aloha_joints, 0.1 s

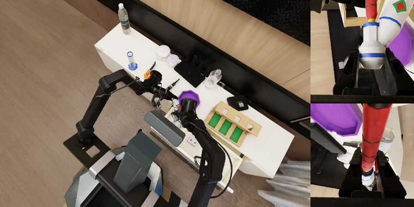R joints 47 116 -99 19 -19 146, 408 1 280, 41 28 -87, -86 44 -26, 16. L joints -19 109 -64 -35 -44 120, 445 70 291, 33 -89 -32, -18 28 -94, 34. Camera 120 -45 1140, 25 21 -94, 64 -77 0
[-0.326, 1.900, -1.118, -0.608, -0.774, 2.090, 0.35, 0.829, 2.017, -1.728, 0.330, -0.328, 2.551, 0.16]

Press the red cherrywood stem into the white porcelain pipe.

[-0.329, 1.901, -1.120, -0.605, -0.786, 2.090, 0.00, 0.841, 2.037, -1.774, 0.347, -0.336, 2.563, 0.00]
